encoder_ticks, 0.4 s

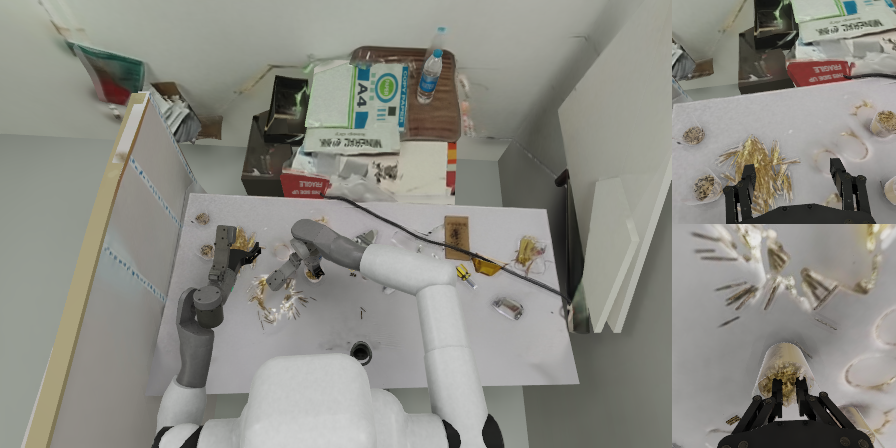R joints 76 0 -108 -59 6 22 64, 430 30 53, 0 1 -100, 80 60 1, 13. L joints 5 22 4 -124 -35 61 16, 469 215 198, 80 -14 -59, -16 -99 1, 72. Camera 74 -16 1253, 39 -2 -92, -4 -100 1
2910,2053,816,1378,2119,2298,2775,13,2104,2297,2088,633,1646,2745,2229,72

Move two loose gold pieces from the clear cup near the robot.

2907,2053,813,1378,2118,2301,2774,0,2104,2297,2088,633,1646,2745,2229,72
